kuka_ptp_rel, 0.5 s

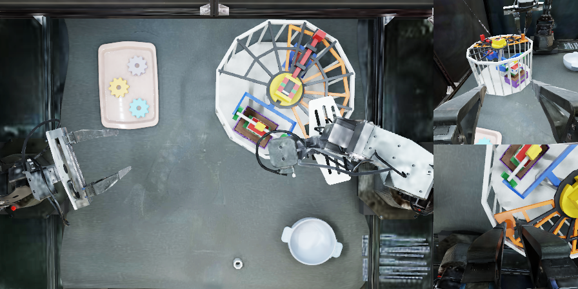R joints -24 -14 22 2 79 -36, 106 -202 212, 0 5 -100, 97 23 2, 11. L joints 8 -50 72 -33 -18 37, 80 180 251, 29 -95 -13, -95 -28 -10, 62. Camera 113 0 897, -3 -1 -100, 0 -100 1

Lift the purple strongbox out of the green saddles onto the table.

R: PTP_REL {A1 0.43, A2 7.86, A3 -11.00, A4 -0.80, A5 4.08, A6 17.78}
R: GRIP(11.4)
